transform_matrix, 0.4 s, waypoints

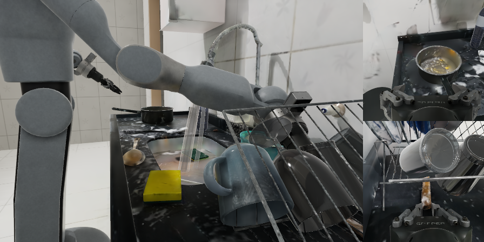R 495 -667 12, -23 -80 -55, -96 28 0, 20. L 296 356 159, 78 -18 -60, -23 -97 -2, 102. Camera 105 -843 245, 41 89 -20, 91 -42 0
right matrix: -0.155 -0.961 -0.230 0.495 -0.529 0.277 -0.802 -0.667 0.834 -0.003 -0.551 0.012; gripper: 0.020
left matrix: 0.577 -0.233 0.783 0.296 -0.153 -0.972 -0.177 0.356 0.803 -0.017 -0.596 0.159; gripper: 0.102

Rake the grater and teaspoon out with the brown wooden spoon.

right matrix: -0.197 -0.937 -0.290 0.472 -0.515 0.350 -0.782 -0.648 0.834 -0.004 -0.552 0.012; gripper: 0.000
